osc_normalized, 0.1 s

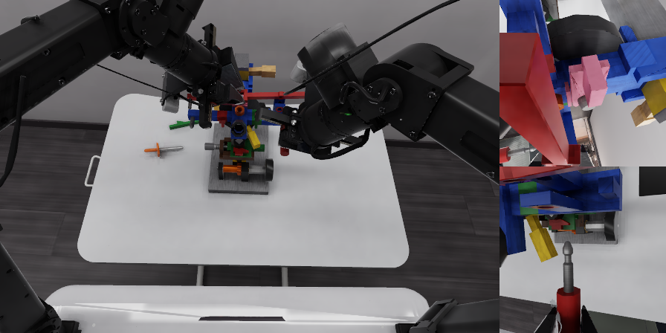R 289 -72 257, 29 34 -90, -3 -93 -36, 13. L 371 8 278, 19 -58 -79, 97 0 23, 21. Camera 0 -1 700, 48 -2 -88, 1 -100 3

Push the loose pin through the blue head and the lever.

[0.017, 0.009, 0.008, 0.000, 0.000, 0.000, 1.00, 0.000, 0.000, 0.000, 0.000, 0.000, 0.000, 1.00]
